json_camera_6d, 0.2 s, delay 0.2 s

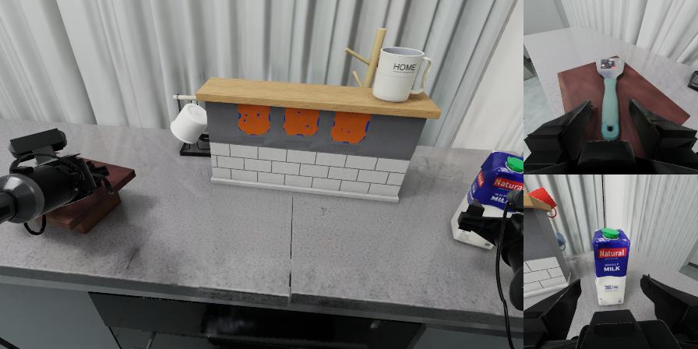R 457 73 547, 42 -36 83, 90 26 -34, 99. L -405 20 596, -58 5 81, 74 -37 55, 60. Camera 503, 2 -82 -58
{"right": {"position": [0.457, 0.073, 0.547], "rotation": [0.090, -0.895, -0.436, 0.903, 0.258, -0.344], "gripper": 0.099}, "left": {"position": [-0.405, 0.020, 0.596], "rotation": [-0.329, -0.926, -0.183, 0.744, -0.374, 0.554], "gripper": 0.060}}

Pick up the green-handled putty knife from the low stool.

{"right": {"position": [0.452, 0.077, 0.539], "rotation": [0.097, -0.897, -0.430, 0.901, 0.263, -0.346], "gripper": 0.100}, "left": {"position": [-0.407, 0.028, 0.602], "rotation": [-0.342, -0.924, -0.173, 0.733, -0.377, 0.566], "gripper": 0.060}}
